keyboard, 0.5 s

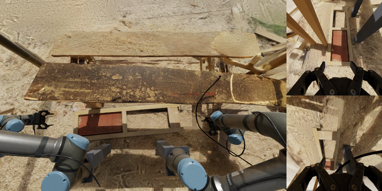R 556 1050 -10, -46 89 -5, 16 3 -99, 87. L -730 1058 46, 49 87 7, 13 0 -99, 88. Camera 834, 3 97 24, 100 -3 0

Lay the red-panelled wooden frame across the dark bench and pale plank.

R> a2 f128 s15 k1 e3 j1 L> d5 f123 w35 e2
